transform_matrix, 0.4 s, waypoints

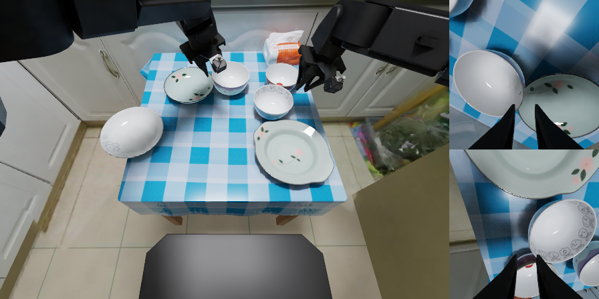R 627 -178 103, -1 20 -98, 1 98 20, 22. L 696 72 100, 10 -16 -98, -49 85 -18, 23. Base. Camera 218 26 489, 49 1 -87, 0 -100 -1
right matrix: -1.000 0.010 -0.009 0.627 0.008 0.979 0.203 -0.178 0.011 0.203 -0.979 0.103; gripper: 0.022
left matrix: -0.868 -0.487 0.095 0.696 -0.496 0.854 -0.156 0.072 -0.006 -0.182 -0.983 0.100; gripper: 0.023
base: 0.000 0.000 0.000

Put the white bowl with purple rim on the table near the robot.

right matrix: -1.000 0.010 -0.008 0.627 0.008 0.979 0.204 -0.178 0.010 0.203 -0.979 0.104
left matrix: -0.873 -0.478 0.101 0.701 -0.489 0.857 -0.162 0.062 -0.009 -0.191 -0.982 0.074; gripper: 0.025
base: 0.000 0.000 -0.001
